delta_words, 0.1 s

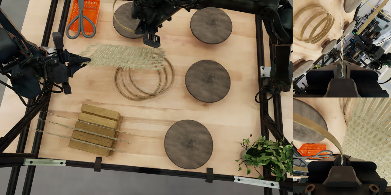R -24 645 404, -60 80 -4, 2 -4 -100, 3. L -181 612 278, 89 34 31, 3 -72 70, 1. Camera 829, 1 97 25, 100 -1 0

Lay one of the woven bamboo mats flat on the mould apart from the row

R up 5 away 11 ccw 3 close 3 L right 21 down 24 away 36 tipaway 12 ccw 7 tipleft 1 close 1
